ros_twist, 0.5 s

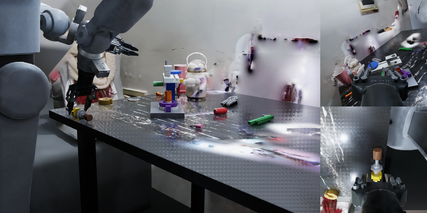R 244 93 22, -1 50 -87, -100 -1 0, 55. L 467 56 222, 85 -41 -33, -52 -76 -39, 36. Camera -278 -1018 304, 61 76 -22, 78 -62 0

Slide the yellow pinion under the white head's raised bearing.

right_twist: {linear: {x: 0.003, y: 0.003, z: -0.004}, angular: {x: 0.01, y: -0.01, z: 0.00}}
right_gripper: {position: 0.000}
left_twist: {linear: {x: 0.000, y: 0.000, z: 0.000}, angular: {x: 0.00, y: 0.00, z: 0.00}}
left_gripper: {position: 0.037}
